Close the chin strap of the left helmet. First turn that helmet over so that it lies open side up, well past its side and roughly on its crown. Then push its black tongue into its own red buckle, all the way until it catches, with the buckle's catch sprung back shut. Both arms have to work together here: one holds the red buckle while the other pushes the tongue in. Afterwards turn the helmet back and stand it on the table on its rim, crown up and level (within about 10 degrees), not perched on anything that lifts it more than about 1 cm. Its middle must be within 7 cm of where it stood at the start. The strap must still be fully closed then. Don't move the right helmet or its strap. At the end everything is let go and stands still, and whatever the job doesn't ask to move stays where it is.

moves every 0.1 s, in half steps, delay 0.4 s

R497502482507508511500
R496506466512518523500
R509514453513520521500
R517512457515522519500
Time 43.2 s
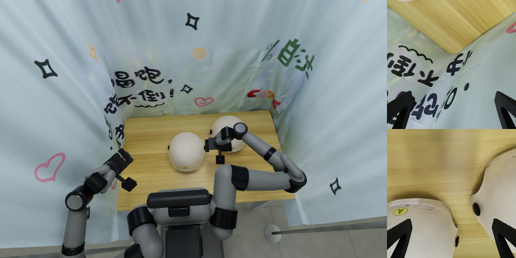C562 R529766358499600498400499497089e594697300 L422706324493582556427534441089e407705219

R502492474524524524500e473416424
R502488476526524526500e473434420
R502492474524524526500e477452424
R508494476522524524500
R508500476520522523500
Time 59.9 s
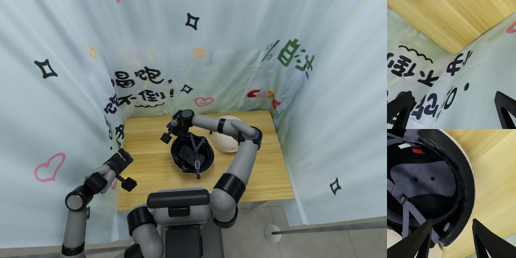C562 R480757373502599488419509558045e554680334 L422706324493582556427534441089e407705219

R544506449504464502500
R537516450504464504500
R538526448504464504500
R538526448504464504500
R535524452502468502500
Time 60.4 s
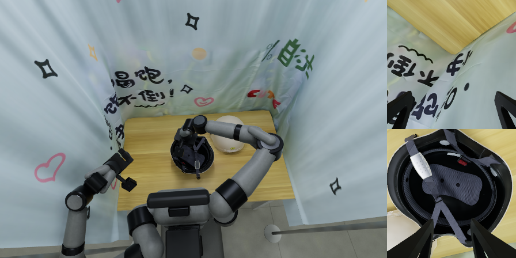C562 R490749357503600491404505528041e567670321 L422706324493582556427534441089e407705219

R529520460502472502500
R522516465502476502500
R514510477500488502500
R511510483500490502500
R511510483500488502500
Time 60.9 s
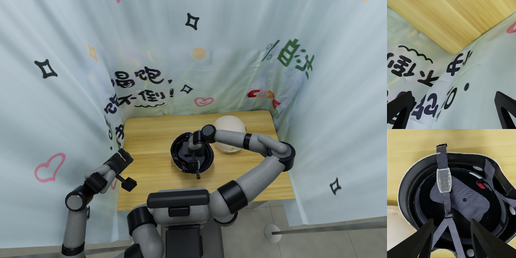C562 R499755344502600497400502495041e574669312 L422706324493582556427534441089e407705219

R514512475498488500500
R509508481498490500500
R507508484500492502500
R507506486500492502500
R507508484498492500500e497488492
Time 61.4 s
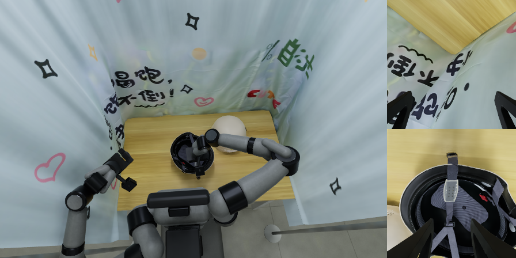C562 R502757340501600498401500484041e577669309 L422706324493582556427534441089e407705219

R505506486498494500500e494488494
R507504492502492500500
R506502498
R504502496
R500502494
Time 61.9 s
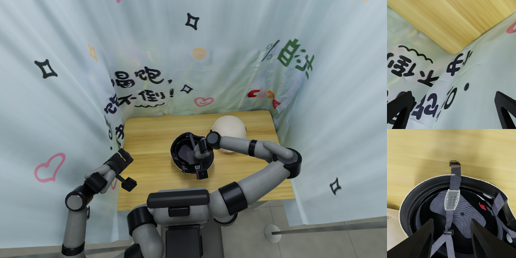C562 R504758336500600497403499478041e577668307 L422706324493582556427534441089e407705219

R500502494
R500502494
R500502494
R500500496
hold
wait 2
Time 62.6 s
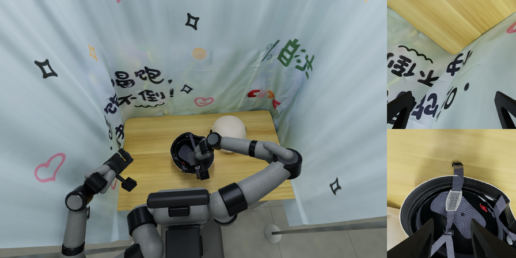C562 R504758337500600499403499476041e578668306 L422706324493582556427534441089e407705219

R501518484512500501500
R502536468526500504500
R501542454532502506500
R500538464534504506500
R500538466532504506500e501500480
R498540466532502506500e490498499
R498536472536500504500
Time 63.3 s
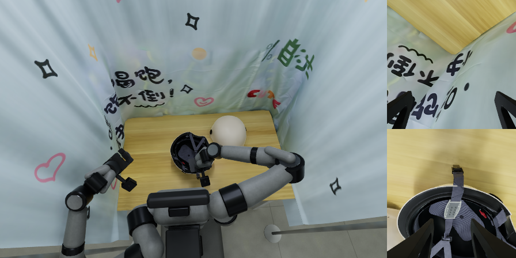C562 R505764331498599514403502474041e579668302 L422706324493582556427534441089e407705219

R492536473534498504500
R495522484518498501500
R499512488
hold
hold
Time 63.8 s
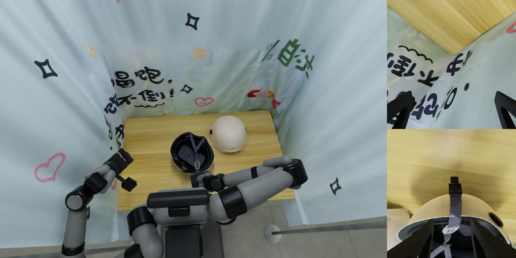C562 R505774323495591540403505476041e580670299 L422706324493582556427534441089e407705219

hold
hold
R497520508510502503500
R497538516520504503500
R501556514522504501500
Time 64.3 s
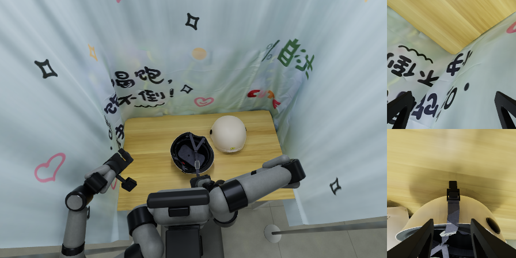C562 R505776321494590544403505476041e581679303 L422706324493582556427534441089e407705219

R497550512520502501500
R494534504512500503500e501560516
R496524506510500503500e506548502
R503524510510502499500
R508524507506502496500
R497514510
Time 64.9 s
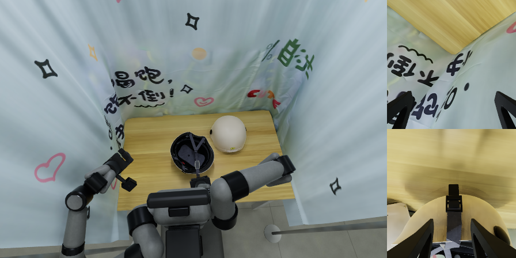C562 R504785325492580559402506479041e581692310 L422706324493582556427534441089e407705219

R497510514506500502500
R499512512506500500500
R500510504
R497506508e504516494
R501508510504502500500e504516494
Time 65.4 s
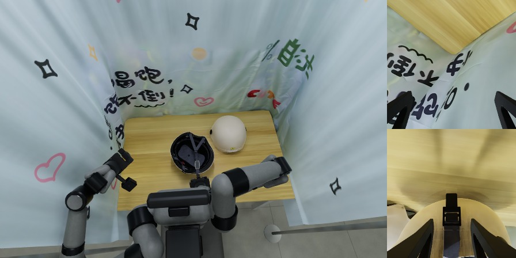C562 R504788327492577563402507480041e581699311 L422706324493582556427534441089e407705219

R504512506504502500500
R504514502
R502510506504500498500
R500504504504500498460
R502502504502500500460
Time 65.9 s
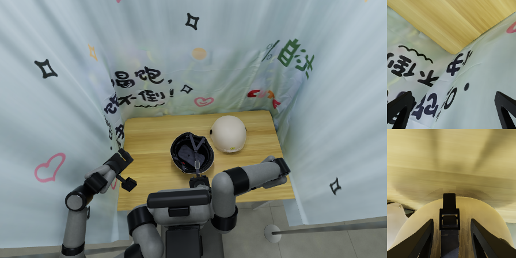C562 R503790329492575565402506481041e581702312 L422706324493582556427534441089e407705219

R500500504500500500475
R502502504500500500481
R502502504502500500481
R502500502500500500481
hold
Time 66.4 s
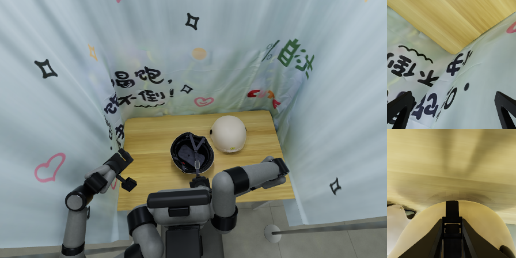C562 R503791329492575566402507481020e581703312 L422706324493582556427534441089e407705219

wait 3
R500492498488502499490 L528492508495504510471
R500482498476504498490 L553482516489510519471
R498474502478502499490 L563482516489514521484
R500474502478502499490 L561484518489514521500
R504478496472504498490e518464471 L567488523487514521500e495378544
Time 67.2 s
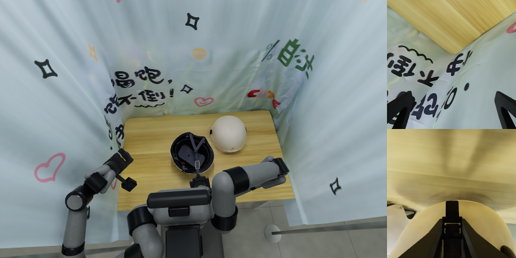C562 R504792329493576565402507481020e581702312 L422706324492583556427533440083e406703220

R500476500476504500490e514472475 L561490520487512519500
R502480496476504498490 L557516524483514515486
R503480488472502498490 L556524532483516515486
R496474498478502501490 L552518532485516515493
R500478496476502498490 L548522533485516513500
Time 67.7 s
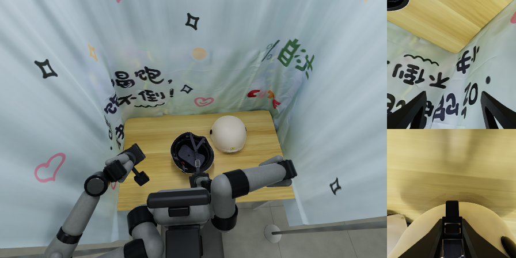C562 R504786329495588547402504483020e584693308 L437701329482585550417514446059e403679227

R501480492472502498490e492466505 L549528539485516511500
R500476498476502498490e487462507 L550532537485516511500e536426585
R502478504478502499490 L550532537485516513500e544434587
R501478508478504499490 L551530540485518515500
R504480504478506499490 L554530536483518513500
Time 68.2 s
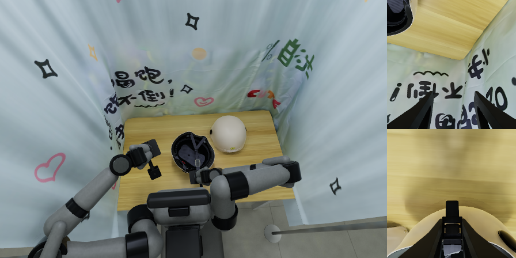C562 R504781327497598522401500487020e585686305 L451707337476589540409494458044e407656246

R509482511476508498490e487476509 L552534536483518511500
R512480523476512498490e485474511 L554534538483518513500
R508476535482512501490 L552534536483518513500
R508472531480512501490 L550536533481520511490
R514474531472516500490 L548542533479524513490
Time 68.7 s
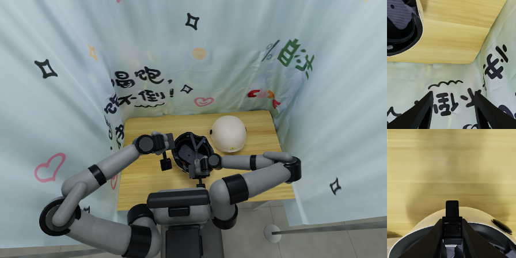C562 R504776327498600503400498491020e583681307 L461713346471590533406480471044e415643267

R510480529482512499490 L534532524485518509495
R510480529480514499490 L525536510482520503500
R510474523470516500490 L520538507478524501500
R515470551472522500490 L519546509476526496500
R515474543470522502490 L520550501474528496500
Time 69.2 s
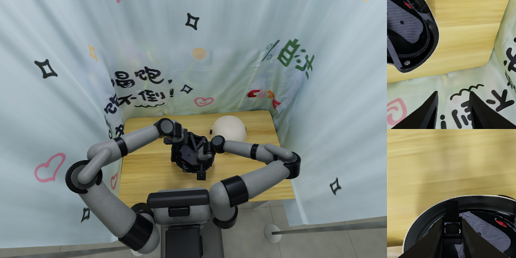C562 R507769336495599484400496505020e581678309 L474722354468591524405469490034e424642290

R509486541472524506490 L522548501472528494500
R509492549477528509490 L524548504472528494500
R509498549479528509490 L524548502474528494500
R509498549479528511490 L524548500474528494500
R507498549479530511490 L524548500472528494500
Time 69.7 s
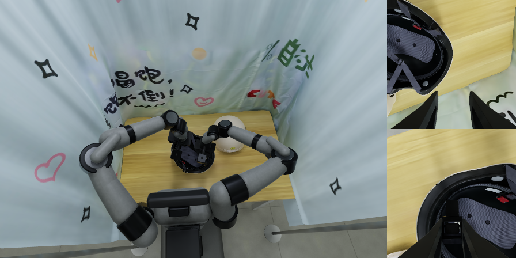C562 R510762346488592462403498525021e579679313 L478732355472595513406470517034e427648305

R507498551479530511490 L522550499472528494500
R507498551479530511490 L522550499474528494500
R506500553477530509490 L522548499474528494500
R507502551477530509490 L524546502472528494500
R505500550479530511490 L522548501474530496500
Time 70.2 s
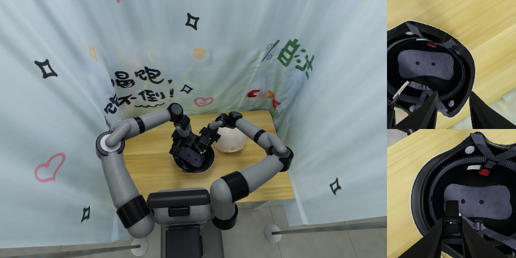C562 R512759361465581453416495554021e578685318 L483744356477597494414482548034e432661321

R502502526486518505490 L516556495478526497500
R502506504494504500490e489496507 L513560491482522497500
R496504494e490492505 L506542494488512497500
L500532494496504498500
R498496504 L498528494
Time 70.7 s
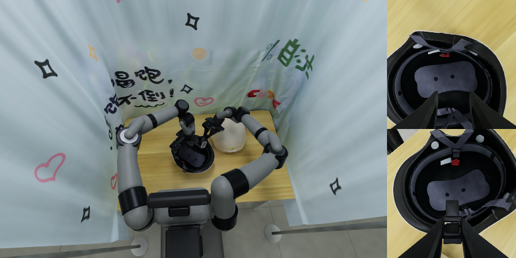C562 R514757375446570453433499574021e576690322 L487756356478595478428499570034e440675332

L495530492
L492528493
R500502498 L494520498500500500500
R500502498 L496516498
Re492490503 L496514498
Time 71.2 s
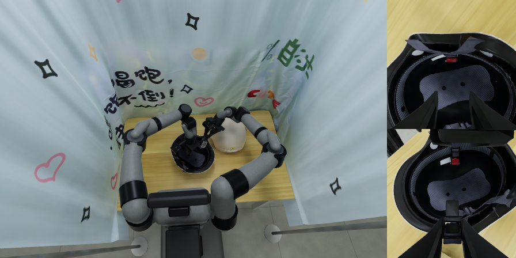C562 R514758374447570451432500573021e575690323 L487765354478594474432504573034e441685335

Re492488503 L498512500
L498510500
R496494504 L498510500
L498510500
L498508500
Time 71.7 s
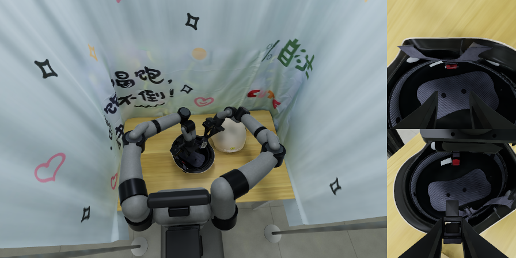C562 R514759374447569451432501573021e575689323 L486769353478594474432504573034e439689335

L498504502
L500502502
hold
Le506496500
Le506494500
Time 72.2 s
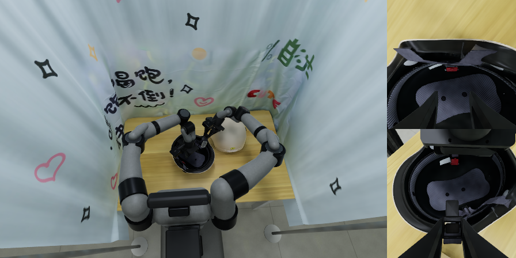C562 R514758374447570451432500573021e574688323 L486771352478594474432504573034e438690336

hold
hold
hold
hold
Le520472497
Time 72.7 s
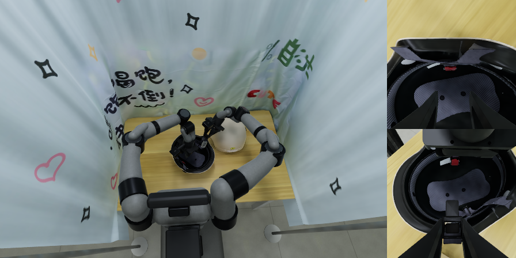C562 R513758374447570451432500573021e574688323 L485771353478594475432504573034e439690336

Le537448492
L504494504e547440489
L501494508e553440486
L487502511506506506500e557442480
L481502521509506509500e553450480
L480498527511508509500
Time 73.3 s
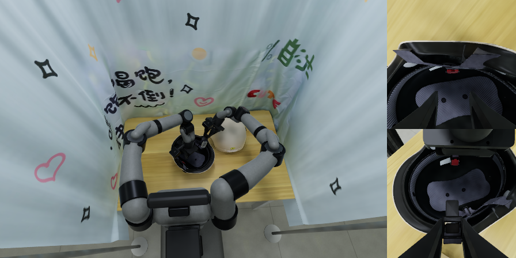C562 R514758374447570451432500573021e574688323 L487771351481594472431508572034e443684334

L478500525510506507500
L483502513506502504500
L489502507e521480491
hold
L506496498
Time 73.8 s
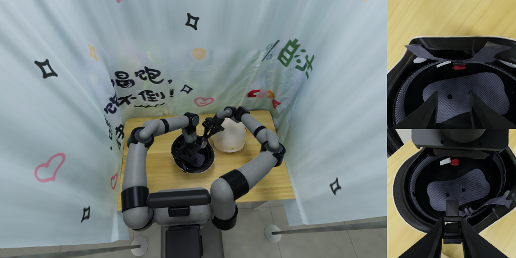C562 R514758374447570451432500573021e574688323 L487771351479594473432507573034e449677333

hold
hold
hold
hold
L497528490498498500500
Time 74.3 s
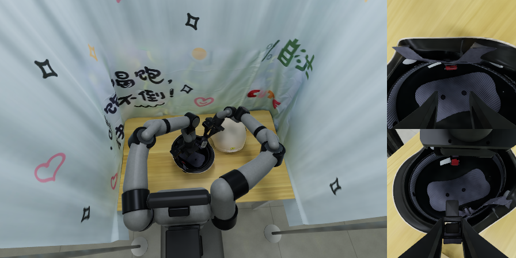C562 R514758374447570451432500573021e574688323 L486771352478594475433504574034e451674331

L493552482496498500500
L493546482
L495538486498498498500
L495536490
L491538487498498500500e504516504
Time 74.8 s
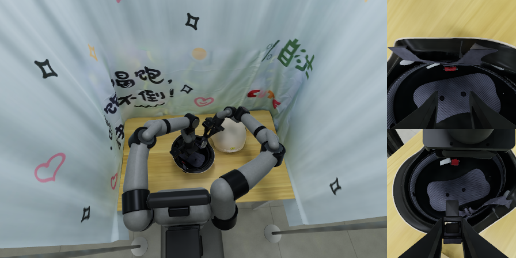C562 R514758374447570451432500573021e574688323 L485775351478594474432505573034e451675332

L493524487e508510503
L501516490
L504516494
L501518492
L496514494
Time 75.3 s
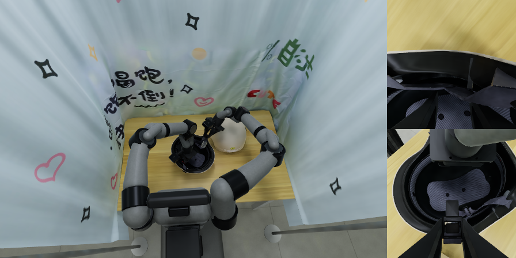C562 R514758374447570451432500573021e574688323 L483783349479594472431506572034e451680333

L496510496
L498512496
L496514494
L494514494
L494514496
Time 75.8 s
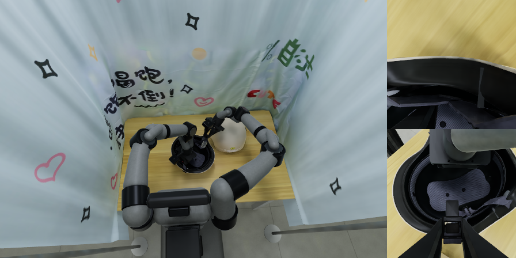C562 R514758374447570451432500573021e574688323 L483786347480594472431507572034e451682333

L496512498
L496506498500502502466
L496504498500502502466
L496502500500500502480
L496502500500500502480
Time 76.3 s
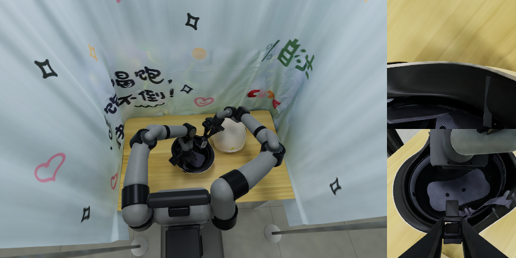C562 R514758374447570451432500573021e574688323 L483789347480594472430507572034e451683334

L498502500500500502480
L498502498
hold
hold
hold
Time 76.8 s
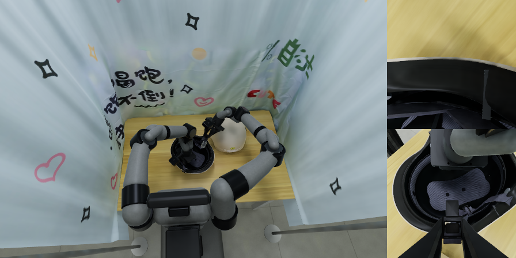C562 R514758374447570451432500573021e574688323 L483789347480594472431506572021e451683334

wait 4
L505472508502500498490
L513444517
L515436521
L519442515509498491490
L517446509515496485490
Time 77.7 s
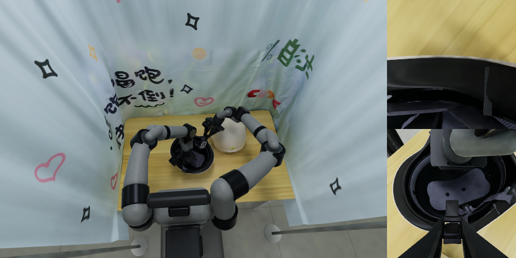C562 R514758374447570451432500573021e574688323 L483789347479594472431506572021e451682333

L514452507523494480490
L511458511530494478490
L508462505530494478490
Re492490503 L508462505530494476490
R481514481489498511490e489510511 L508462507530494476490
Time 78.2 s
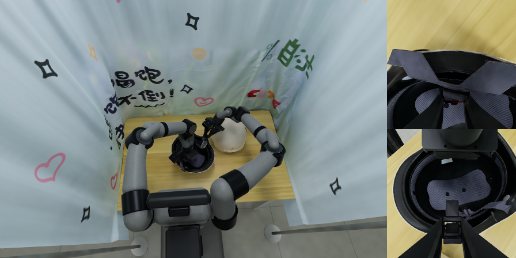C562 R514758374447570451432500573021e574688323 L486777349485596479431505572021e448673330

R460524465481494521490 L506462506530494478490
R468524470485494515490 L502476506519496487490
R470530464483492515490 L502476504519496487490
R466526462481492519490 L506474504523496484490
R470524468483494515490 L504476500517498487490
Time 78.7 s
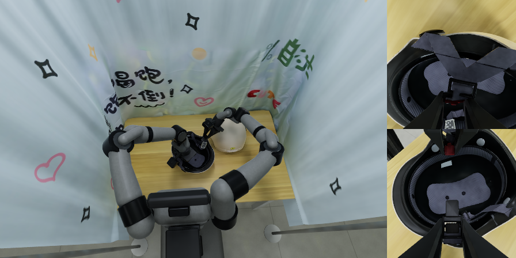C562 R511759372444565448432499573021e573689324 L489769349506600502428503569021e435661321

R472520468483494513490 L504476506517498489490
R478514472485496513490 L506476504519498487490
R478514474485496513490 L504478500517498487490
R484512477487496509490 L502482504513498491490
R487506483489498509490 L502488504508500497490
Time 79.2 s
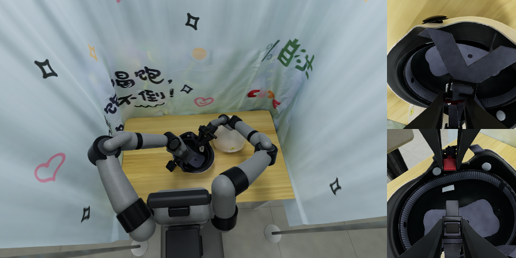C562 R502765363439547436428500569021e571699327 L490763350518597519426500567021e426656313

R489500487491500509490 L502492502
R491502487491500507490e492506505 L504496502
R493502485492498505490e490504505 L504496502
R495502488494496504490 L504496502
R493498491496498506490 L502496502
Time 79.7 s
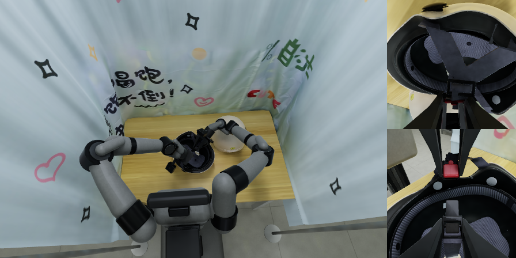C562 R498766359436535431427500568021e570704328 L490761349523594527425499566021e423654309

R495502492496500506490 L502496500
R495504490494500506490
R497502492496498504490
R498500494
hold
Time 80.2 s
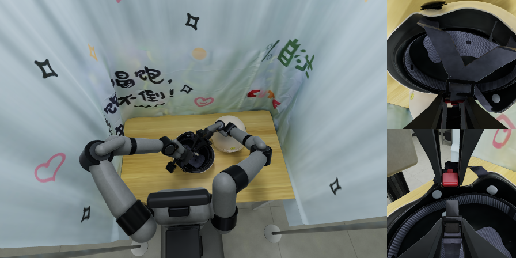C562 R496766357435528430427500568021e569706328 L491760349523593528425499566021e423654309

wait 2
R498498496
R496496494
R496494496500498502490
R494492494
R494492494500496502490
R493490491
R496494494
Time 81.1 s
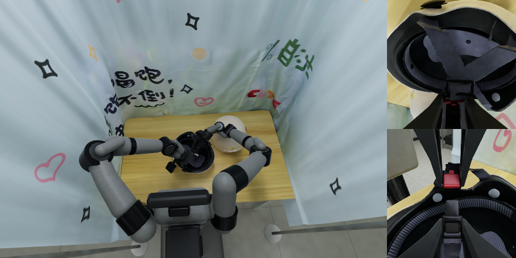C562 R495766356435526429426500567021e569707328 L491760350523593528425499566021e423654308

R498496496
hold
hold
R498500498
R498500496
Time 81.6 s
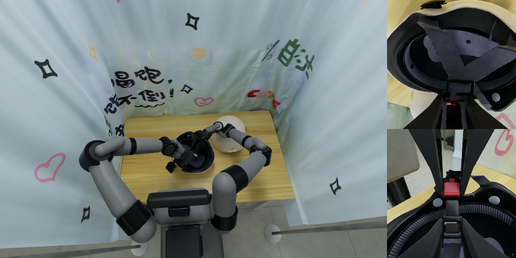C562 R494765355436525427425499566021e569707328 L491760350523593528425499566021e423654308

R496498496
R496498496
R496498498
R496498496
R496498494
R496498496
R494498494
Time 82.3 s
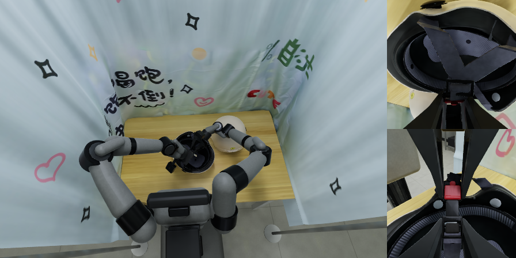C562 R493764354437525427424499565021e569706328 L491760350523593528425499566021e423654308

R493496489
R489494487
R485494485500496502490e492490505
R481492485498496504490e490492505
R479490485500496506490 L502498504
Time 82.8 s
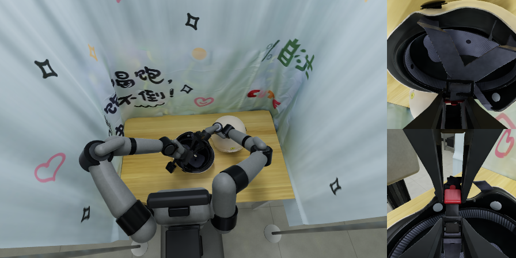C562 R493764353436525428425499566021e569705328 L491760349523593528425499566021e423654308

R477488484500496506490 L502498506
R479488485500496506490 L502498506
R485494489 L502498504
R481492485 L502498506
R479490483498496504490 L502498506
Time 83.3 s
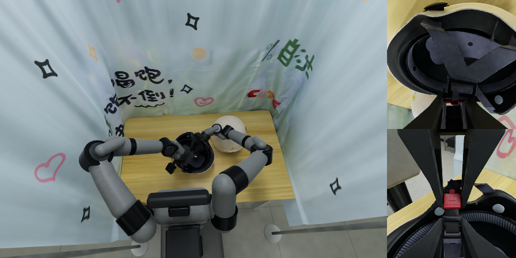C562 R491763350436524427425500566021e569703328 L491761348523594527425499567021e423654308

R477488480498494506490 L502498506
R477488480498494506490 L503496508
R473486478498494506490 L504498506
R472486474497494508490 L503496508
R472484474499492508490 L503496510
